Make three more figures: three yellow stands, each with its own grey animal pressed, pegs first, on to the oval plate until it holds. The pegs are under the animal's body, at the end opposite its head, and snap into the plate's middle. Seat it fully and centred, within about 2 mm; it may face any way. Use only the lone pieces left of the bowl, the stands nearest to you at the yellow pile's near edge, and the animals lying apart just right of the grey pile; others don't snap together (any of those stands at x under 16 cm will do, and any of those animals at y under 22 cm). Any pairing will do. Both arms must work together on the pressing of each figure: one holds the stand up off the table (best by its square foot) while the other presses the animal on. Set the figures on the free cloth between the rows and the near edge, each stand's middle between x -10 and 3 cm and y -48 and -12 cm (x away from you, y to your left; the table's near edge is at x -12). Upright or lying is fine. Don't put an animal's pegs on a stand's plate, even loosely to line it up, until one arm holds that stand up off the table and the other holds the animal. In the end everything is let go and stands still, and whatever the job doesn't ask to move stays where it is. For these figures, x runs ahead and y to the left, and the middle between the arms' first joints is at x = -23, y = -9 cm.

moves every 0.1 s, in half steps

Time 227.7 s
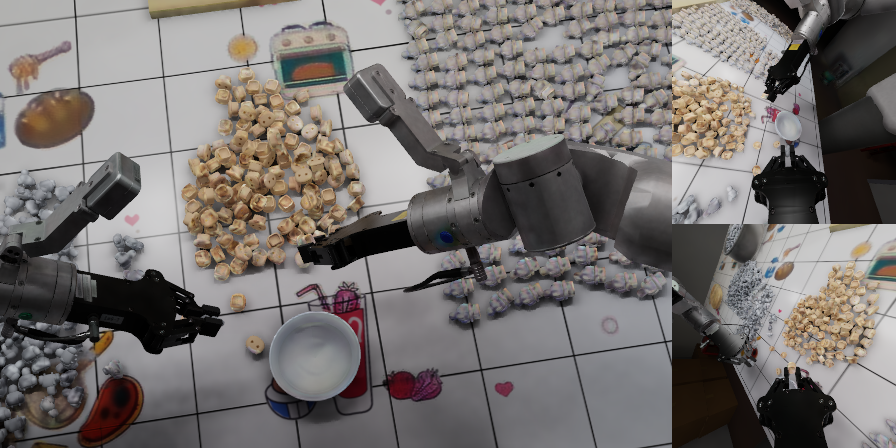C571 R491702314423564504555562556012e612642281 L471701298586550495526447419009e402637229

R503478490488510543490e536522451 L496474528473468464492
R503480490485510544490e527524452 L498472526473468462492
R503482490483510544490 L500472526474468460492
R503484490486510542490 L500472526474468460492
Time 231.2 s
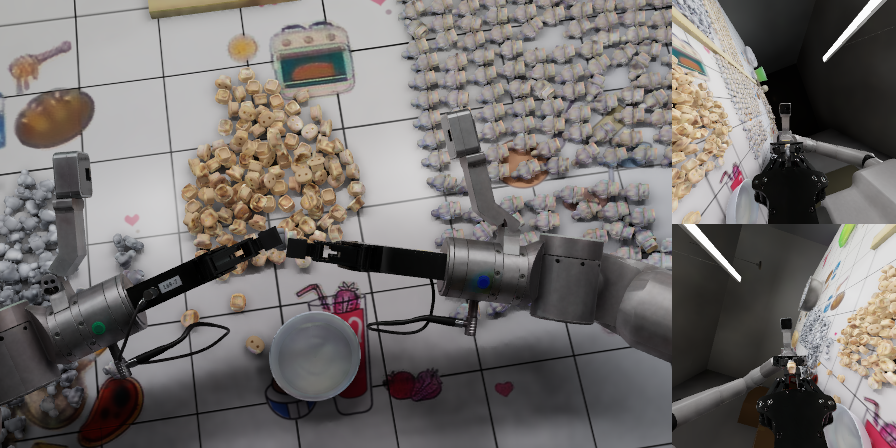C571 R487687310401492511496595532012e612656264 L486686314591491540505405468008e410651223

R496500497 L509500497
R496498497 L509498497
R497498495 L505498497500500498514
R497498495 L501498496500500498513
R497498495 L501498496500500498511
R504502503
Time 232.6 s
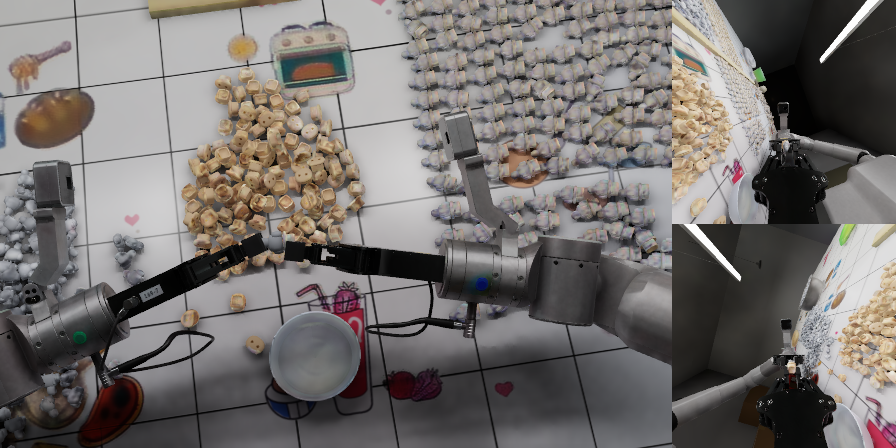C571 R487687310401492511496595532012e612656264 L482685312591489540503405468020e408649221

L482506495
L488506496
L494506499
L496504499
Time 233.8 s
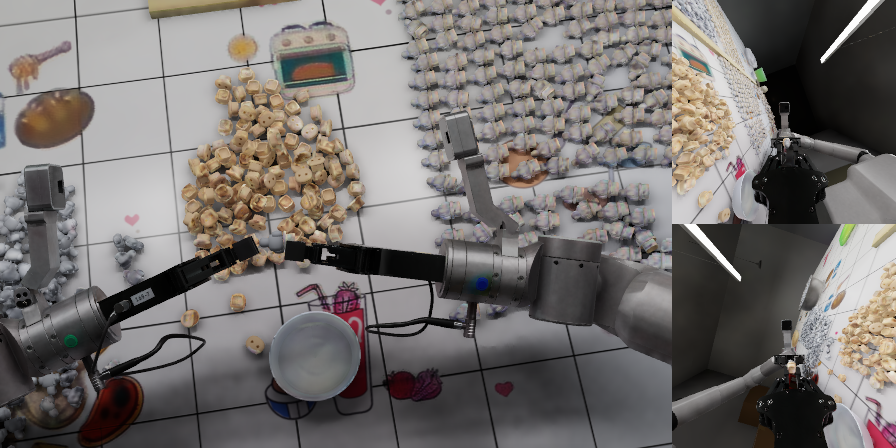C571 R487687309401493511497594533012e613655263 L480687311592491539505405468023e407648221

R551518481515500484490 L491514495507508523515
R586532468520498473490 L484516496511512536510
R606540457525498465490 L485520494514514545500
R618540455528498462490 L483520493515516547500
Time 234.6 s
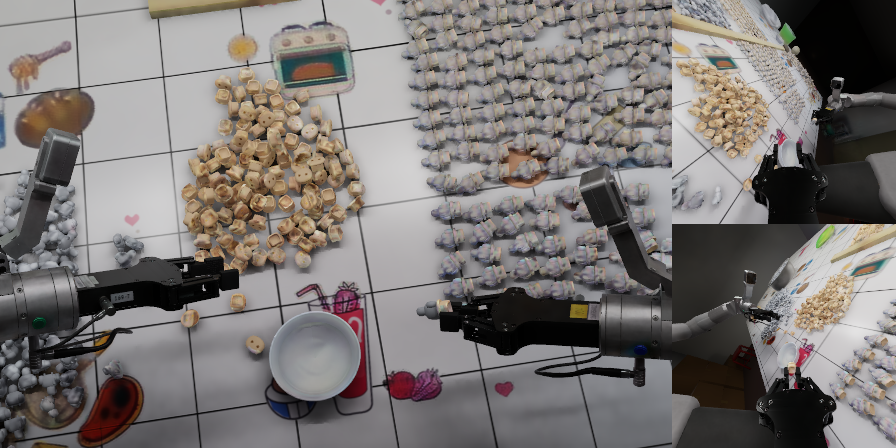C571 R527701295407534514534568565012e641630251 L472698308587543525549431448034e400635222

R619540451526498463490 L483520489515518547500
R619542451526498463490 L485518492515518547500
R619542451526498463490 L485518492515516547500
R604544455519500468490 L485518492515516547500
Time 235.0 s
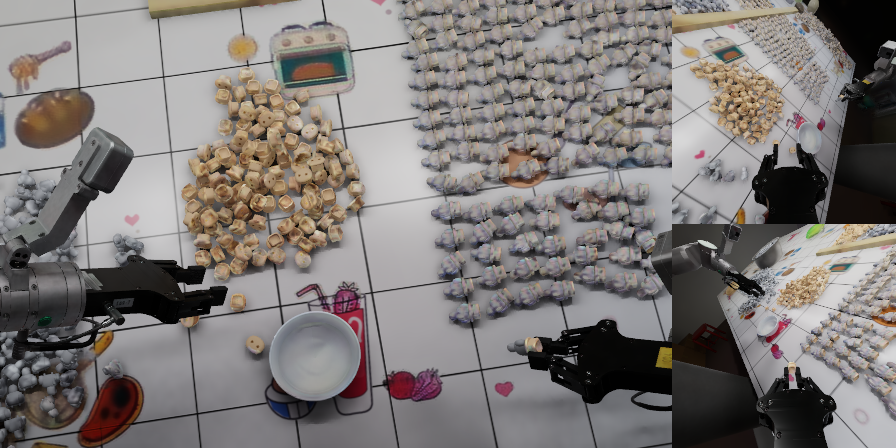C571 R550709288417552521547543577012e648615246 L468703306569569521563456435034e398630222

R587544458512500475490 L485520490515518547500
R557538470506500489490 L487520490515518547500
R539534482 L487520490515516547500
R518522491 L489522490512514540500
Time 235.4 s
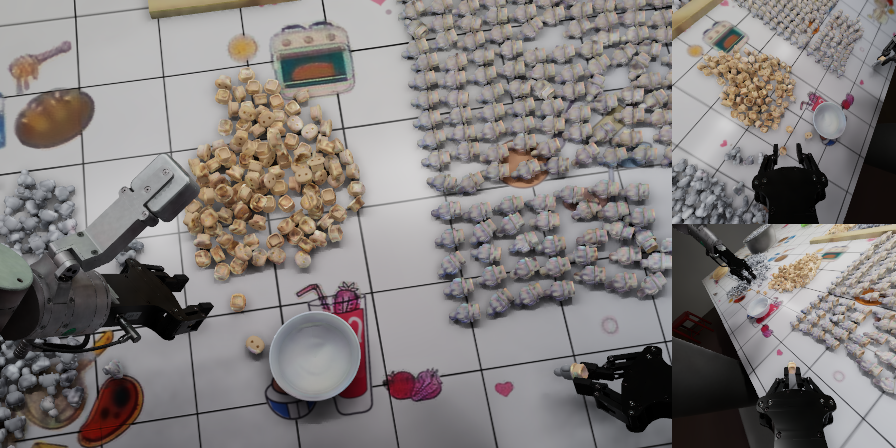C571 R561715283421557524550535579012e649610245 L463708305544587523565486426034e397629223

R505510495 L491526491511514536500
R499502496 L497526491507510523500
L503524492502506510500
L501516496
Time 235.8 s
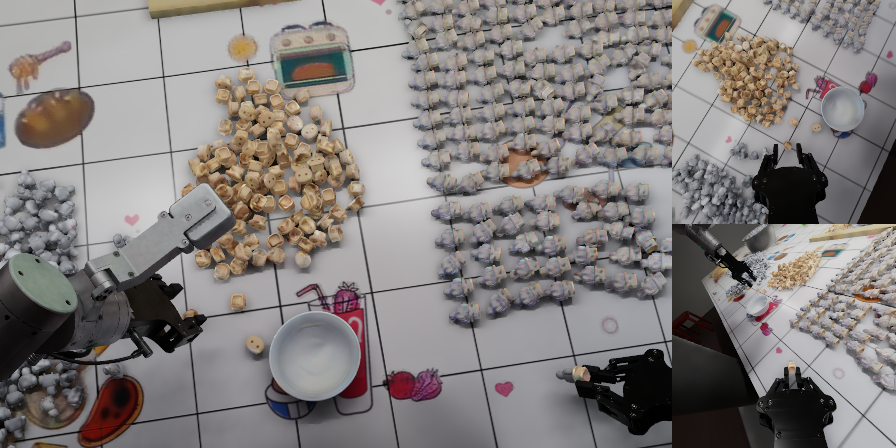C571 R561716283421557524550536579012e649611245 L461713303532591524562499422034e398630225

L504508499
L504502501
L504500501
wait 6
L502506500500500500489
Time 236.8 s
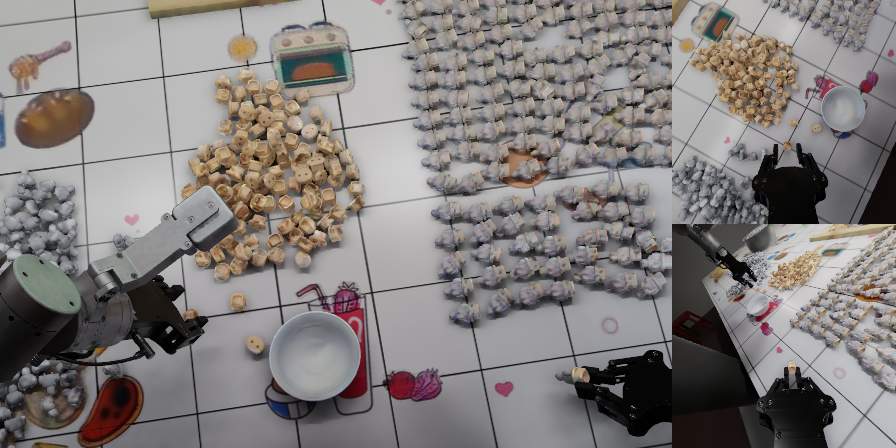C571 R561716282421557524550536579012e649611245 L461714303532592524562499422033e398630225

L502512498500500500490
L502520498500500500493
L503526496
R500502500 L503526496
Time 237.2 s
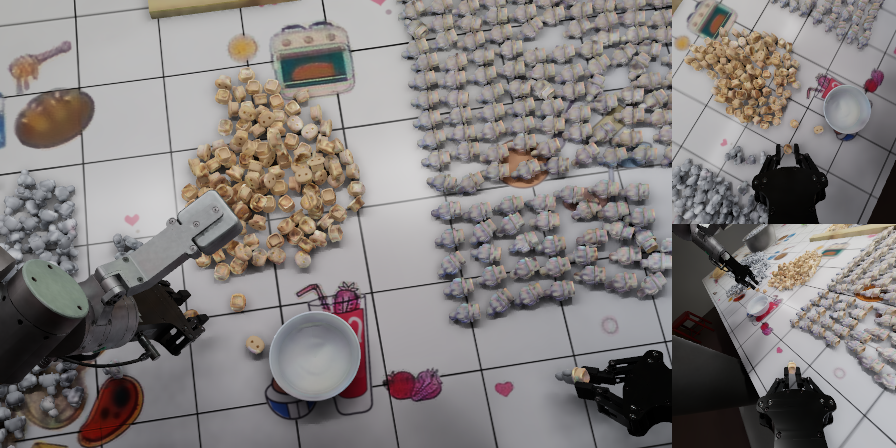C571 R561716282421557524550536579012e649611245 L462717304532591525562499422025e399632225

R500506500 L501524496
R500506500 L500518498
R500510500 L500516498
R500514498 L500514498
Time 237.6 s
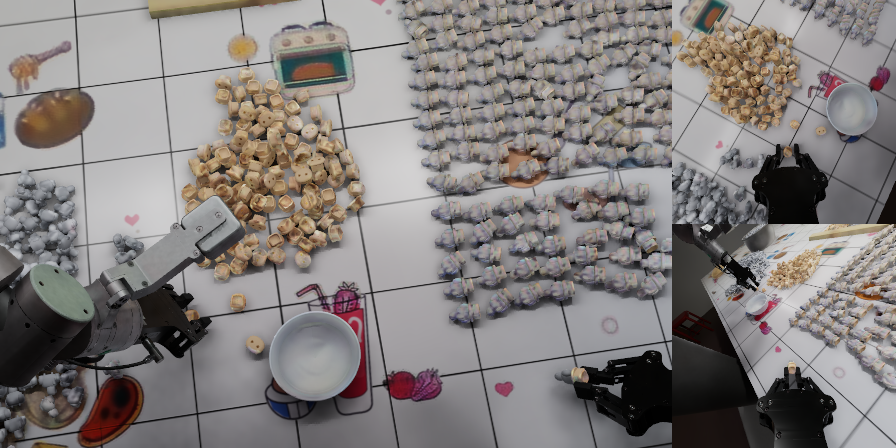C571 R561718283421557524550536579012e648612245 L462721304532591525562499422025e399633226

R500512498 L498512498
R498508498 L498506498
R498508498 L500504498
R500506498 L501502496500500500475
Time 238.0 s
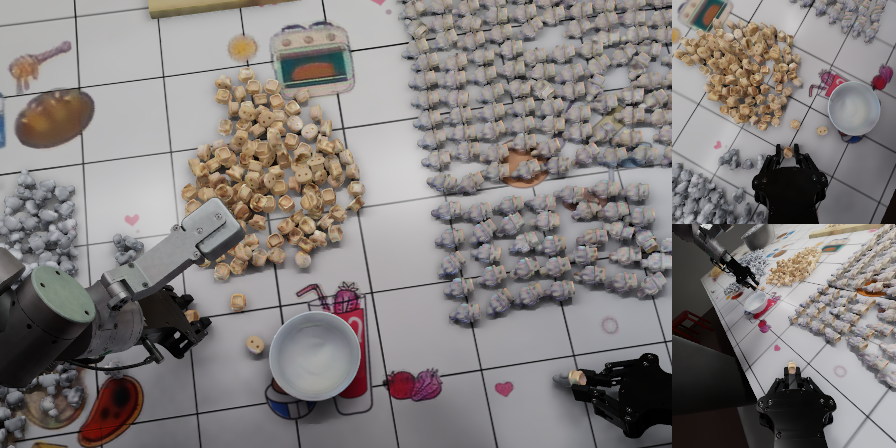C571 R561719282421557524550536579012e648614245 L462721304532592525562499422020e400634226

L500502498500500500475
L500502498500500500485
L500500498500500500485
L500500498500500500485
R498500500500500498516
R498500500500500498516
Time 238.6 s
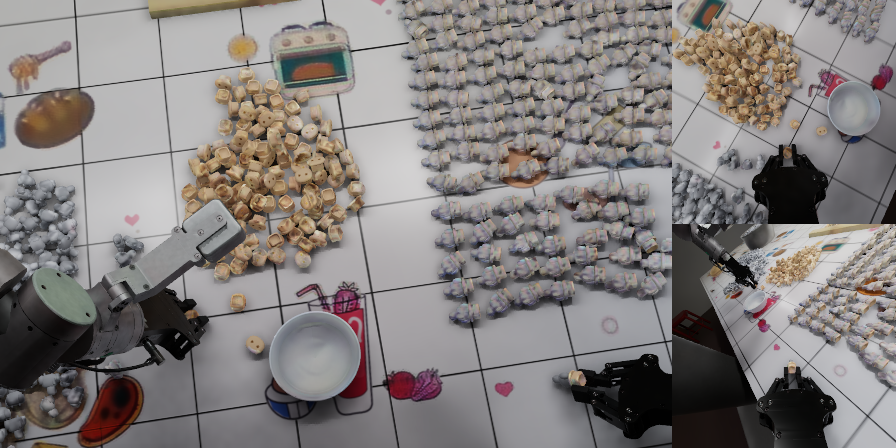C571 R561720282422557524550536579019e648614245 L462722303532591525562499422015e400634226

R500498500500500500513
hold
hold
hold
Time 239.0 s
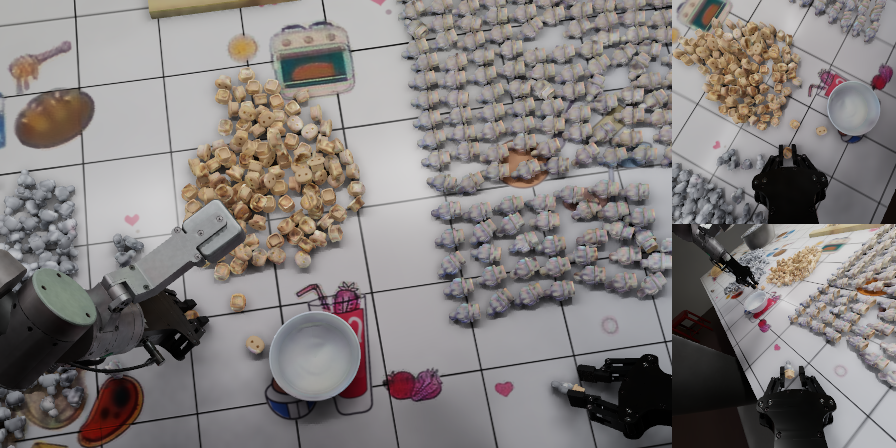C571 R561720282422557524550536579027e648613245 L462722303532591525562499422015e399634225

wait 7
R502486498 L500486500
R507472497 L500472500
R504458501502498500500 L505456507498496488490
R497448504506496503500 L509448509495492477490
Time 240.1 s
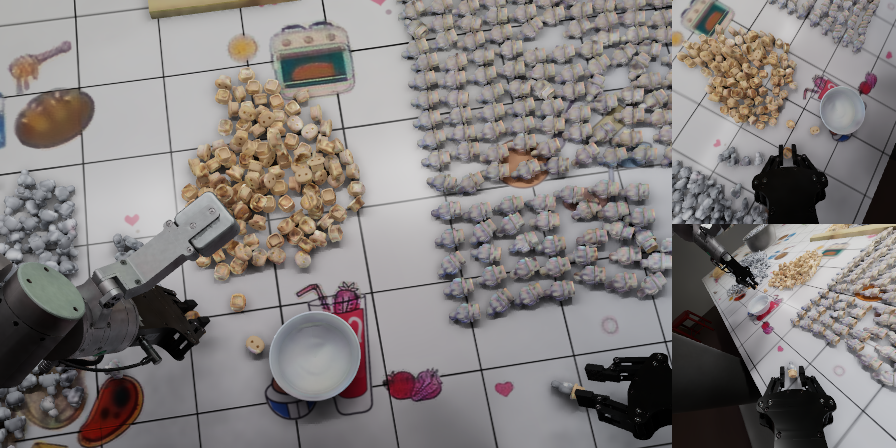C571 R562714282421557524549535579027e649610245 L463716302537590523563493423015e398632224

R467450517513490508500 L508454517495488467490
R443458528520484513500 L511462518492484458490
R418462536526482518500 L510468516489480454490
R407466541527480520500 L510470516487480452490
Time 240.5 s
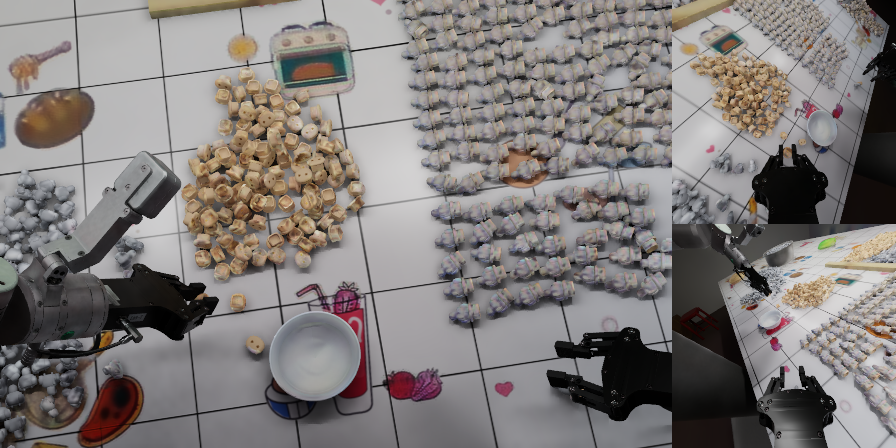C571 R550706286414547522537527589027e648613246 L467707305561576522565467432015e398630222

R401466542527478520500 L510472516487480452490
R402466546529480521500 L512472516489480452490
R402466546529480521500 L516472515489482452490
R402466544529480523500 L514472512487482452490
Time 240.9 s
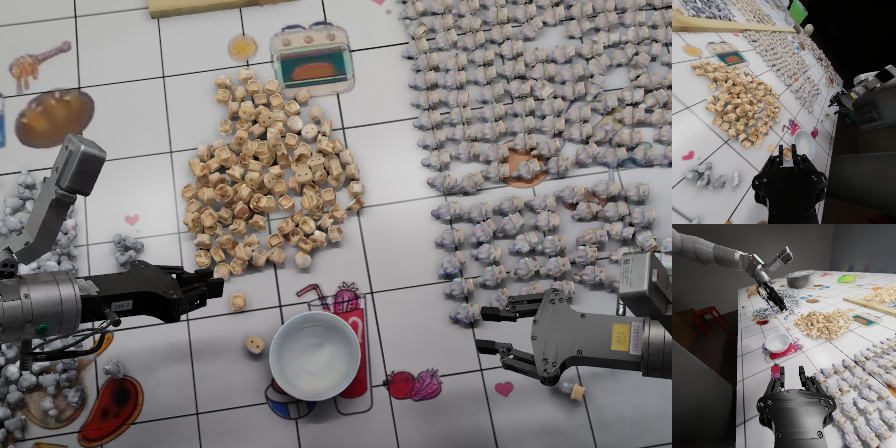C571 R532700294406531516521513597027e642627250 L470701307581552526557440444015e399632221

R400464544529478523500 L516470515487480450490
R400466544529478521500 L516472515487480452490
R400464546529480521500 L516472513487482452490
R402464544529480521500e427574540 L516472513489482450490
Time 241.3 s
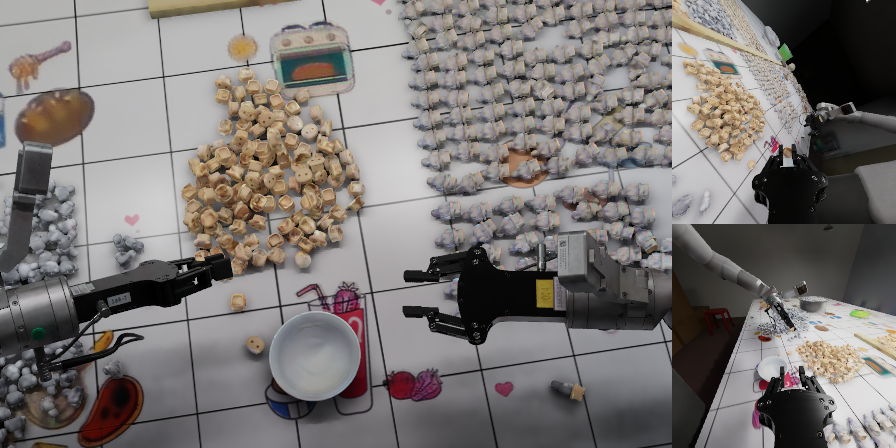C571 R513694302401516505505495600027e631642257 L473694310591524534537418457015e401638220

R402464544529480521500e417568542 L516472513489480450490e526548488
R400464544527480522500 L518472513487480450490
R405468538526480518500 L521474511487482454490
R410470535524484516500 L523478509488486458490
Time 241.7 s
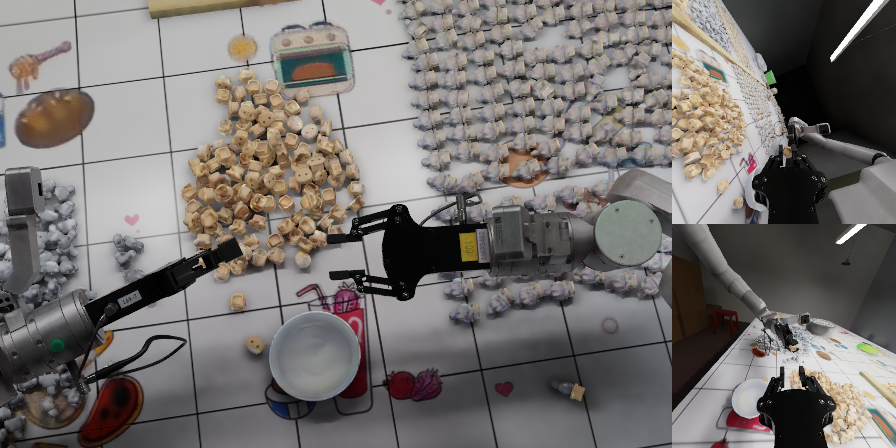C571 R495688309400503494493477597027e616652266 L477688312589496545512406468015e406646218

R432478522517490511500 L525484508494490473490
R450488509509492507500 L525492506496494483490
R475496502 L516492504499498492490
R488500500 L508496501
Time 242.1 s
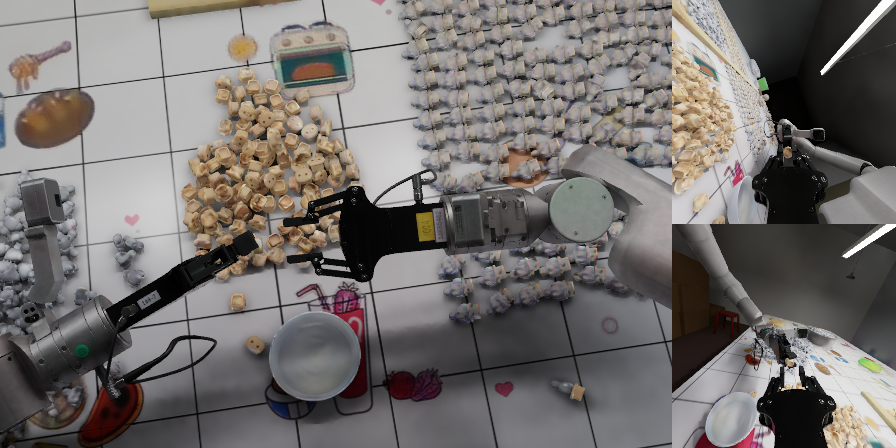C571 R487686312401499490490471595027e607655271 L480686313587488549503404471015e409650217

L504498503
L504498503
L502498502
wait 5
R492502499
R484502498
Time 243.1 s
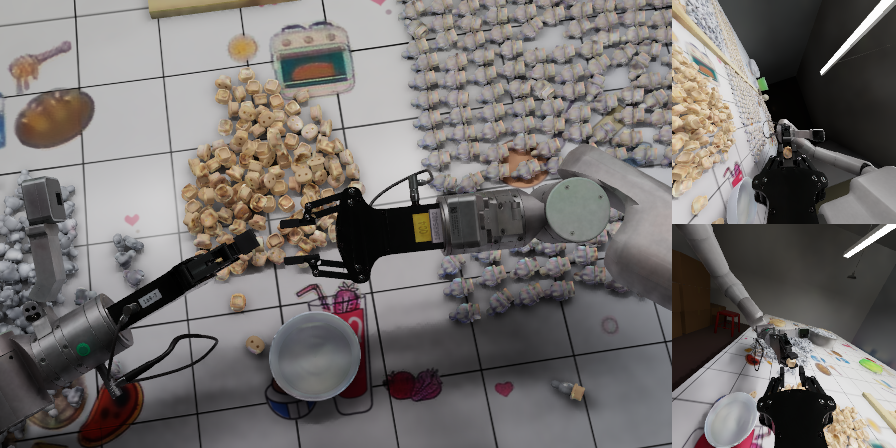C571 R486686311401499489490471595027e606655271 L480686313587488549503404471015e409650217

R478502499
R478502501
R482502501
R488502500
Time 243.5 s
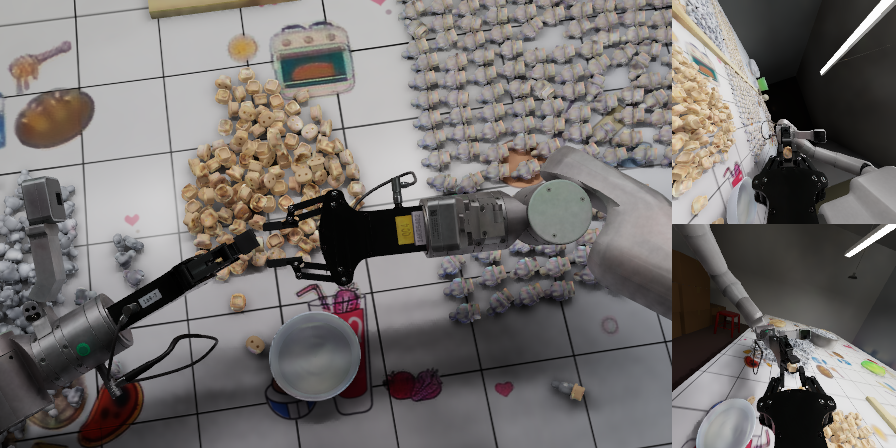C571 R482687311401499489490471595027e603656271 L480686313587488549503404471015e409650217

R490502500
R488502500
R488500500
R490500500
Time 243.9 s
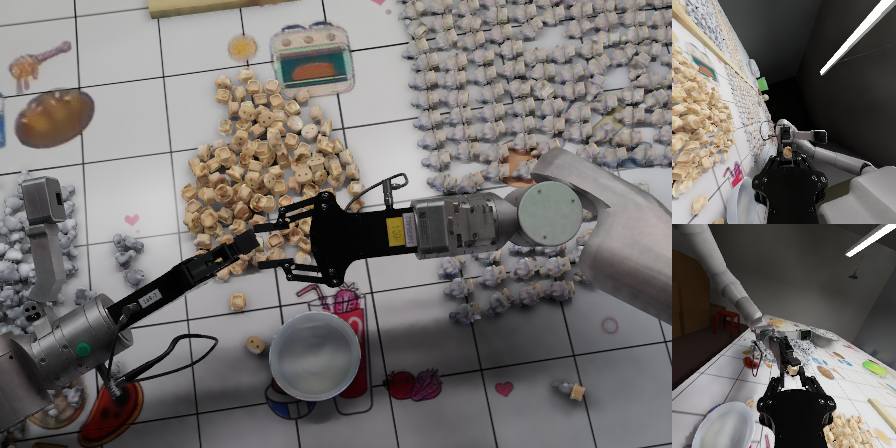C571 R480687310401499489490471595027e602657272 L480686313587488549503404471015e409650217

R492500501
R494500501
hold
R499500504498502498474
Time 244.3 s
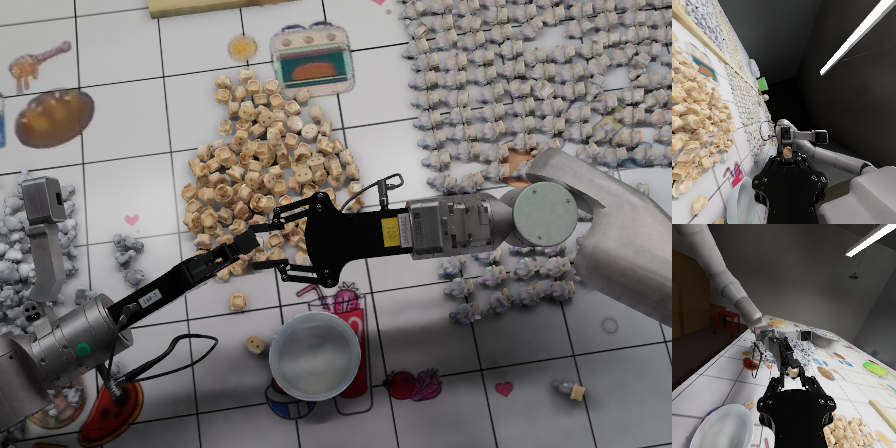C571 R479687310401499489490471595022e601657272 L480686313587488548503404471015e409650217

R500502502498502498474
R502500500500500500484
R502500500500500500488
R500500500500500500488
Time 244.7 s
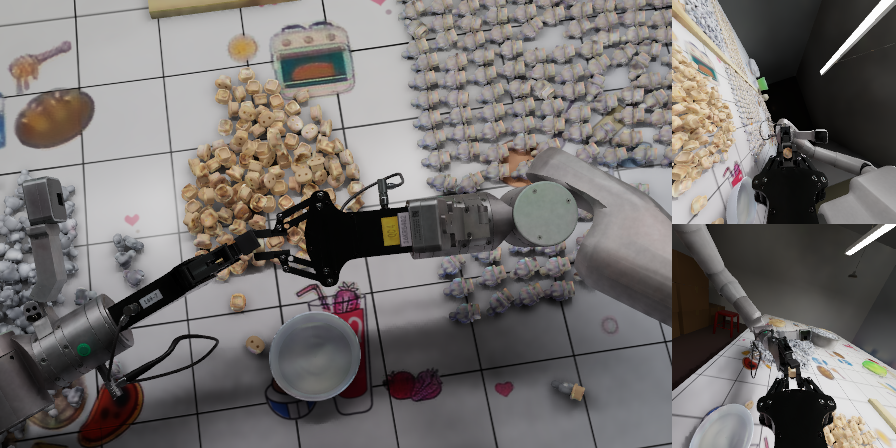C571 R479687311401499489490471595013e601657272 L481686313587488548503404471015e409650217

R500500500500500500488
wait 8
L500500500500500500514
L500500500500500500512
L500500500500500500510
hold
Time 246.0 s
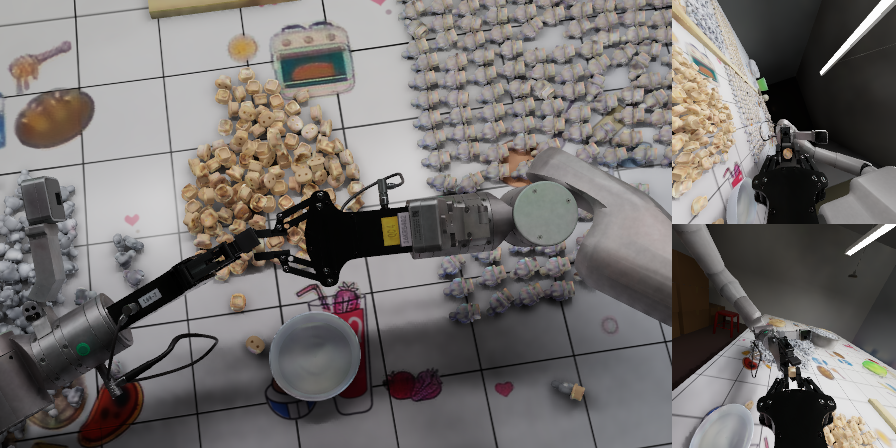C571 R479687311401499489490471595013e601657272 L480686314586488549503404471026e409650217

hold
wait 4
L487502492
L474504484
L459514476504504513500
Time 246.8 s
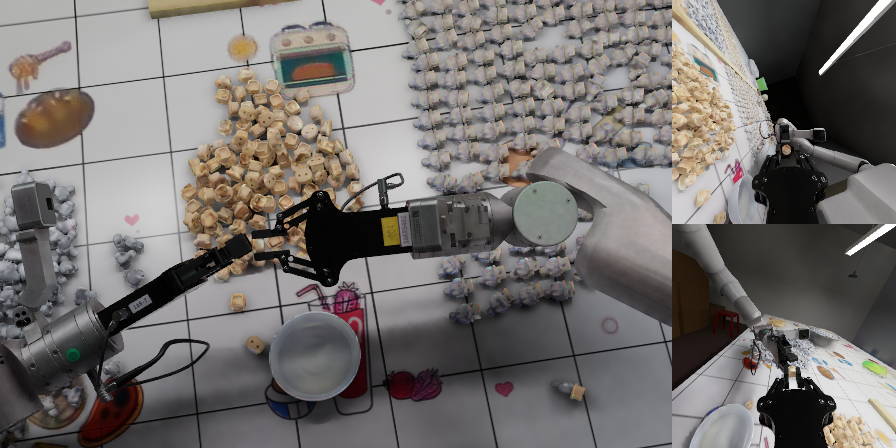C571 R479687311401499489490471595013e601657272 L478686311587488548503405470026e408648217

L454518471507508521500
L453522475513512532516
L459526476518518541516
L461524478519520545511
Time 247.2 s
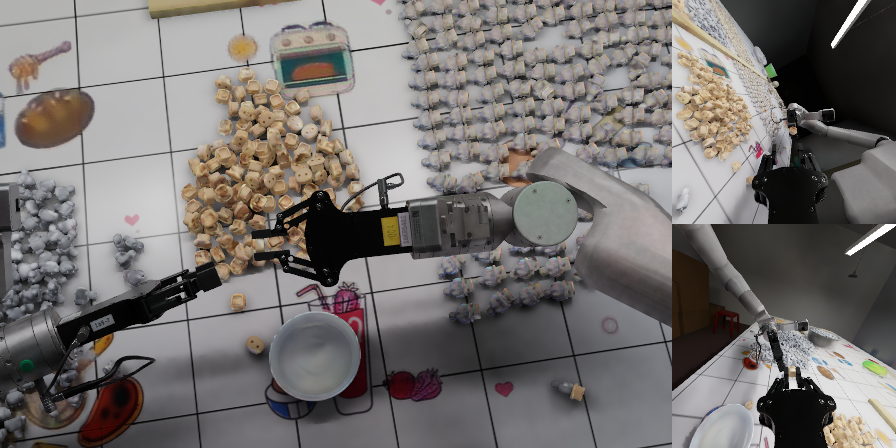C571 R479687311401499489490471595013e601657272 L469692306592506538523411460040e403641217

L459524478521520548500
L463522478521522548500
L463522476521522548500
L465522479521522546500
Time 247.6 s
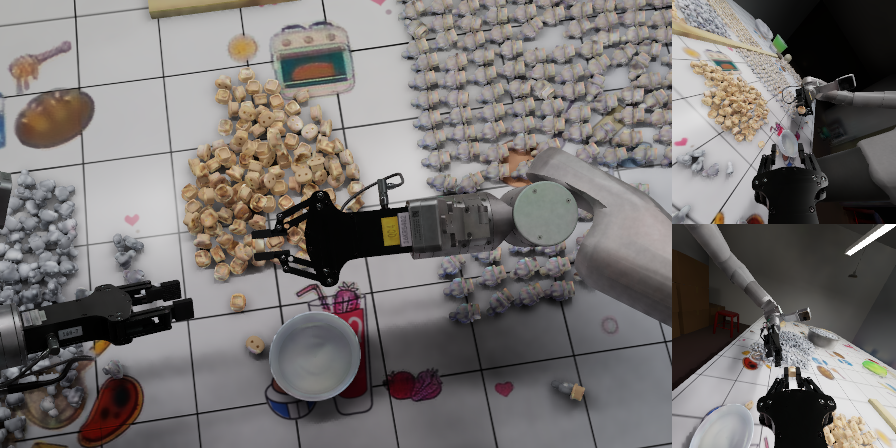C571 R479687311401499489490471595013e601657272 L461697301590534527543430442041e398632217

L465522477519522545500
L465522477519522547500
L463522474521522548500
L465522475521524546500
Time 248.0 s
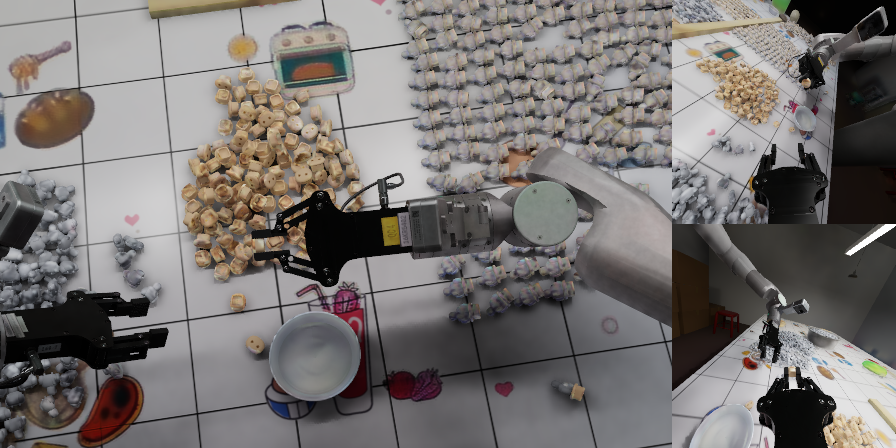C571 R479687311401499489490471595013e601657272 L454703297577560520553457427041e395623215

L466522473519524545500
L468522473519522545500
L468522473519522545500
L470526469516522541500
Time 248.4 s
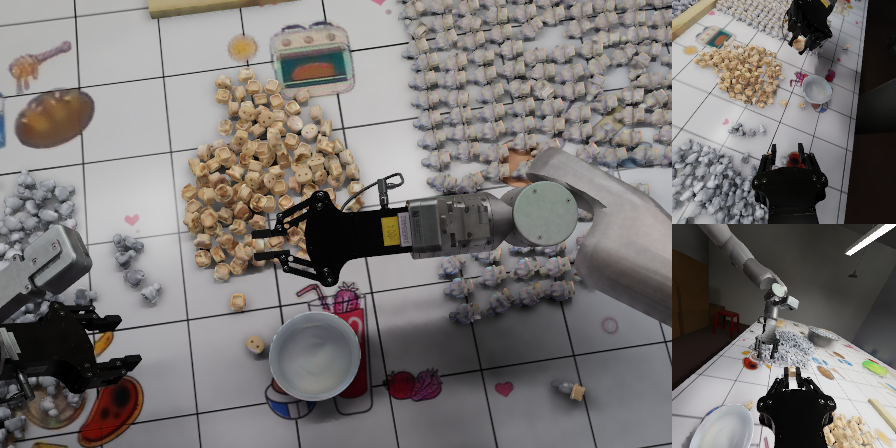C571 R479687311401499489490471595013e601657272 L446708293557580520550487414041e394615213

L472530472515520537500
L482530475509512524500
L489530478504506511500
L496520485
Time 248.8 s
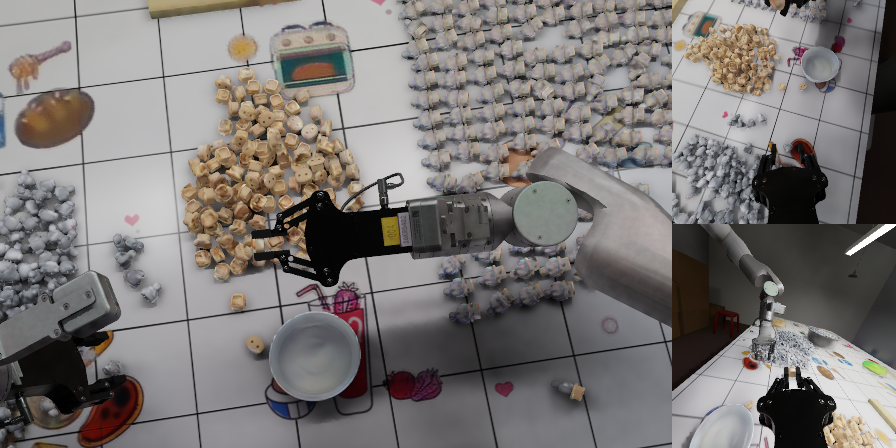C571 R479687311401499489490471595013e601657272 L442713289546586522544500410041e393612212

L500508490
L499502496
L501502496
L501502496
L501502496
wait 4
L502502500500500498489
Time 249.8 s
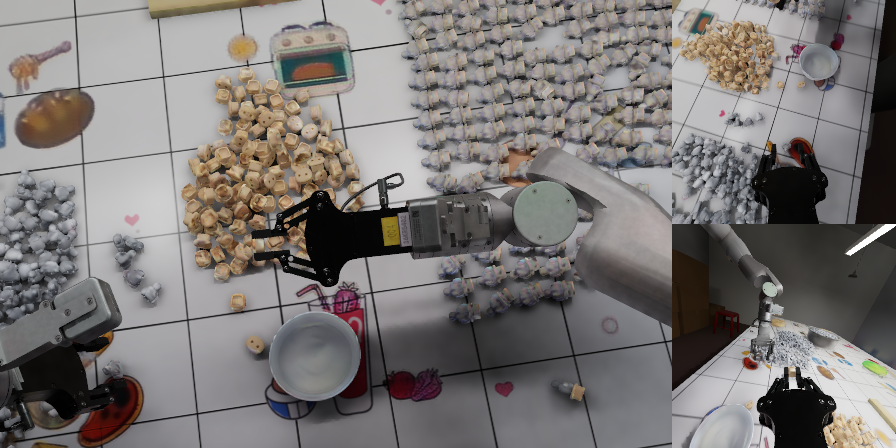C571 R479687311401499489490471595013e601657272 L442714289546586522544500410040e393612212

L504504503501500496489
L506510503503500492492
L507514505503500490500
L504520503501498494500
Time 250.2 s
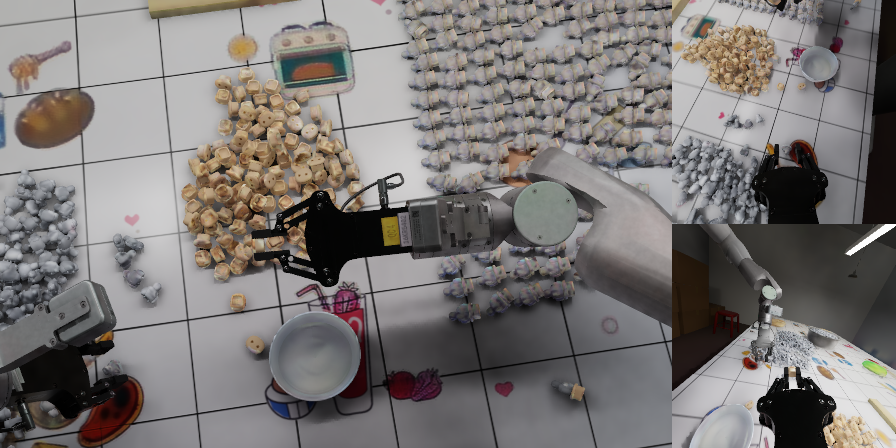C571 R479687311401499489490471595013e601657272 L442716289549584523544499410031e394613212

L504520503
L504514501
L504512501
L502514502
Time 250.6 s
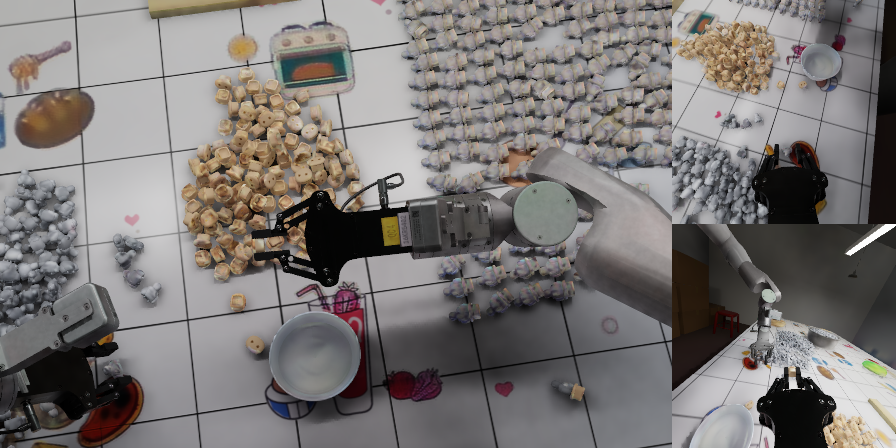C571 R479687311401499489490471595013e601657272 L443719289550584523544499410031e394616212

L502516500
L502510500
L502510500
L502512502
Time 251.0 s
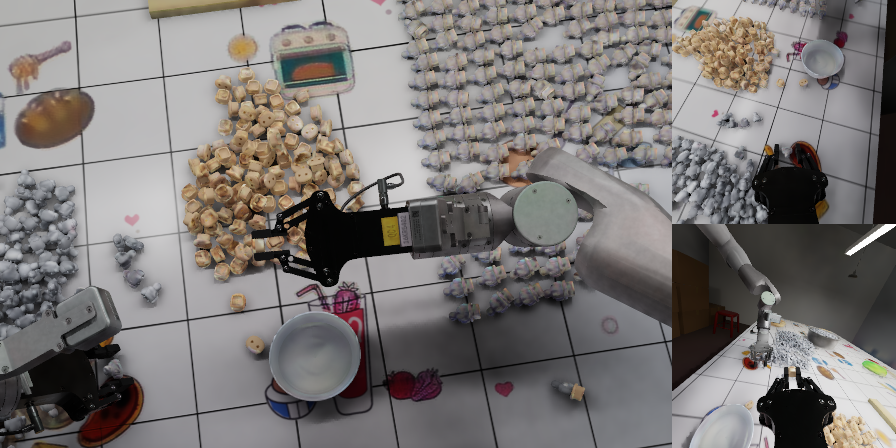C571 R479687311401499489490471595013e601657272 L443721289550584523544499410031e394617213

L502510502
L502504502
L502500502502500498469
L502500500502500498469
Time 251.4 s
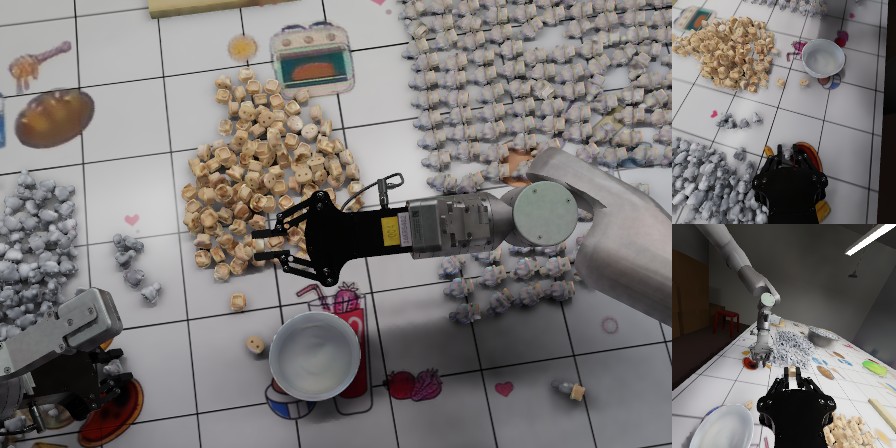C571 R479687311401499489490471595013e601657272 L443722289550583524544499410020e394618213

L500502500500500500480
L500500500500500500481
L500500500500500500481
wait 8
R506500501500498500490 L500486500
R510500501500496502490 L500472500
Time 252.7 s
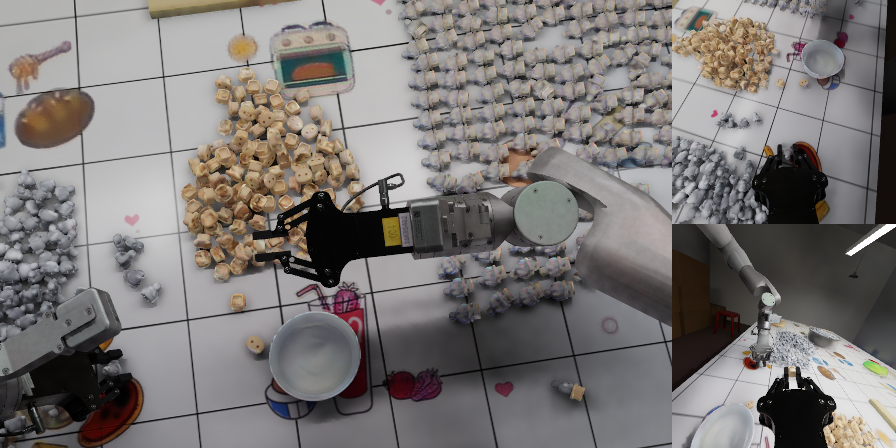C571 R480687310401499488489471595013e601656272 L443721289550583524545499411020e394617212

R518500505498492502490 L513454508503500490490
R519498507498490502490 L526442518507500481490
R519496509500488502490 L542440529513500470490
R519496507500488502490 L553442534514500460490
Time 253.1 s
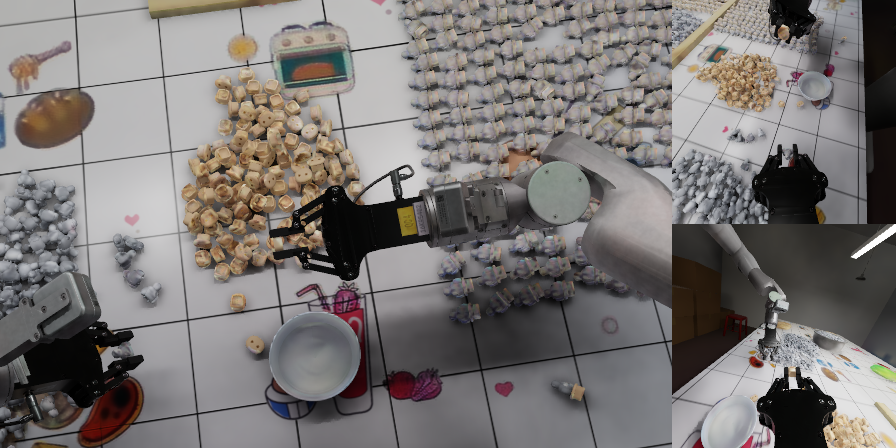C571 R484687311402497481482472594013e600655274 L449709293564572529544496411020e394615212

R519498509500488502490 L557446535515500454490
R519498507500488502490 L561446537515498452490
R517498507500490502490 L563448538515498452490
R515496506500490502490 L563446540517498452490
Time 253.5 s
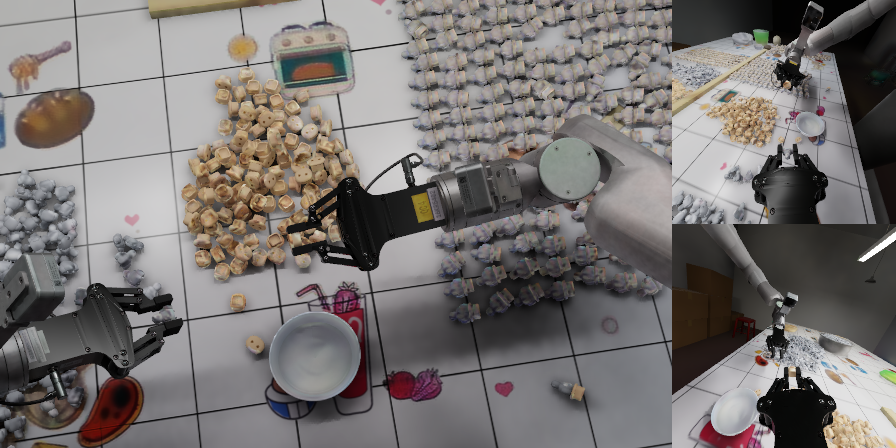C571 R488687312404496473475473593013e598654277 L462698300583543536543491410020e396624214

R507496505500494500490 L563446540517498452490
R497496504500496500490 L563446538515498452490
R492498499 L563450538515498456490
R488498498 L561452537514500460490
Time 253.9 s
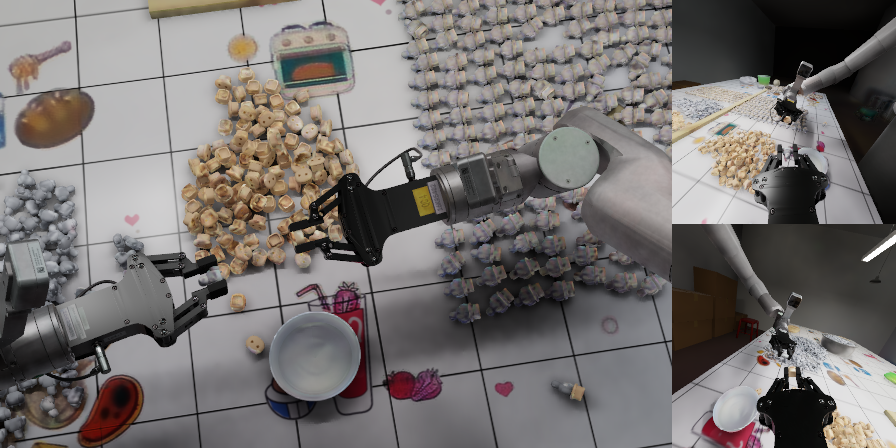C571 R488687312405496470473473592013e596654278 L474688306591510539540486410020e401637216

R488498496 L548464529510500473490
R490498497 L537478522506500485490
R494498497 L518486513505500493490
R496498497 L507492507
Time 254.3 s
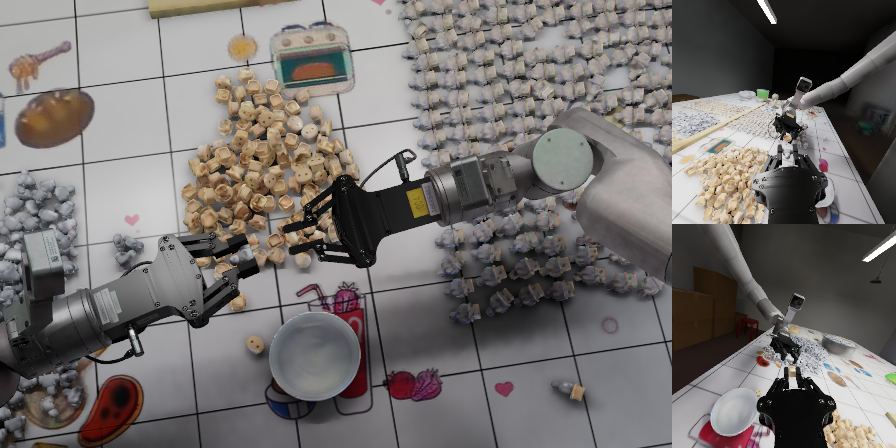C571 R487687312405496470473473592013e596654278 L480685310592500540539485409020e404643219

L501494504
L502494502
L502494502
L502494502
L502494502
L502496502
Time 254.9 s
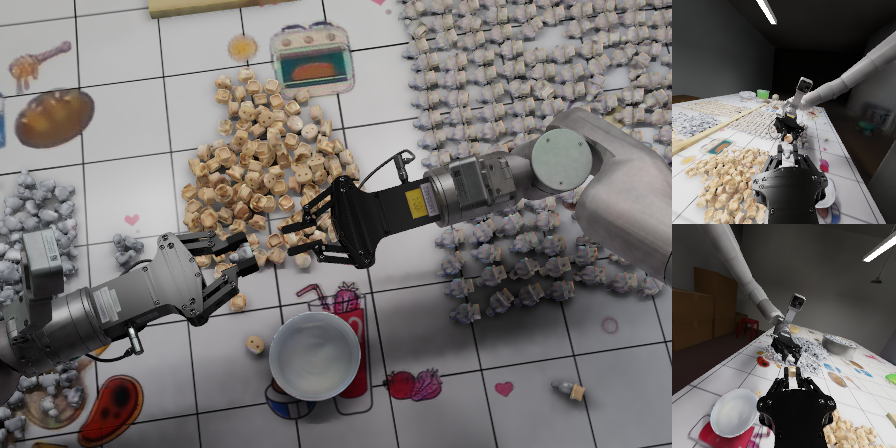C571 R487686311405496470472473592013e596654278 L480685310592499540539486409020e404644219

hold
hold
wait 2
L510500501498496502490
L521500505498492502490
